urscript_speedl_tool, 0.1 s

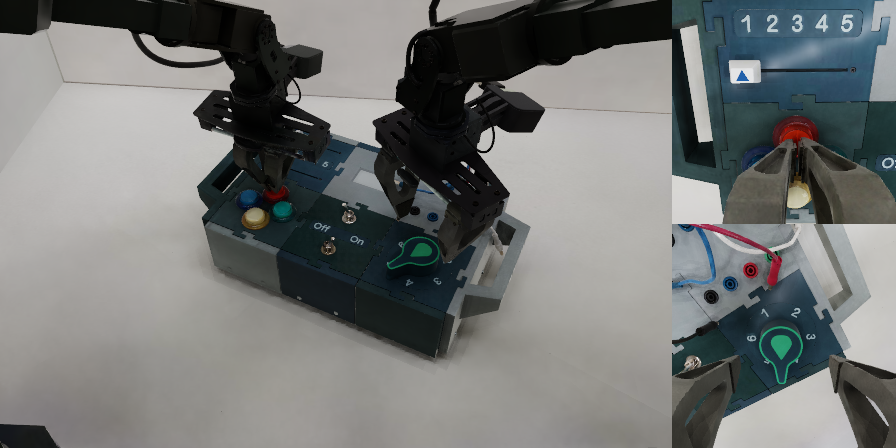R 85 473 424, 0 100 -1, 53 -1 -85, 71. L -86 503 534, 4 100 6, 89 0 -45, 0. Camera 617, -1 74 68, 100 2 0

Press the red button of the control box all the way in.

speedl(in_tool([0.000, 0.000, 0.000, 0.00, 0.00, 0.00]), a=5) # right
rq_move(0) # right
speedl(in_tool([0.001, 0.002, 0.032, 0.00, 0.00, 0.00]), a=5) # left
rq_move(255) # left
